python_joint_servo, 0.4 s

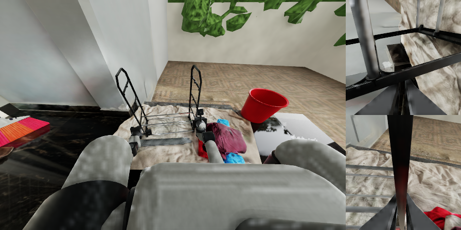R joints 22 1 -9 -112 -14 22 -4, 584 -115 207, 94 10 -34, 14 -99 8, 11. L joints 21 26 5 -99 -69 4 -3, 532 340 141, 93 15 -34, -34 -4 -94, 7. Torso joints 41. Base. Camera 62 61 758, 70 1 -71, 2 -100 1
right.servo_j([0.379, 0.019, -0.160, -1.960, -0.242, 0.377, -0.064])
right.gripper.move(0.011)
left.servo_j([0.370, 0.459, 0.084, -1.732, -1.201, 0.075, -0.046])
left.gripper.move(0.007)
torso.move(0.041)
base.move(0.000, 0.000, 0.000)

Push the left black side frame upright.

right.servo_j([0.383, 0.019, -0.120, -1.966, -0.194, 0.370, -0.110])
right.gripper.move(0.000)
left.servo_j([0.374, 0.443, 0.059, -1.751, -1.218, 0.091, -0.054])
left.gripper.move(0.006)
base.move(0.000, 0.000, 0.001)
